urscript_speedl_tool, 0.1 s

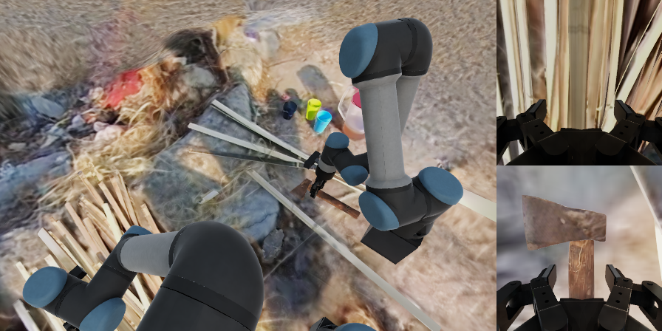R 298 999 623, -7 99 -11, 63 13 77, 60. L -408 874 136, 2 100 -1, 62 0 78, 85. Camera 1042, 0 80 60, 100 0 0

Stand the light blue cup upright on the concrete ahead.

speedl(in_tool([-0.002, -0.008, -0.061, -0.03, 0.03, 0.00]), a=5) # right
rq_move(74) # right
speedl(in_tool([0.000, 0.000, 0.000, 0.00, 0.00, 0.00]), a=5) # left
rq_move(1) # left
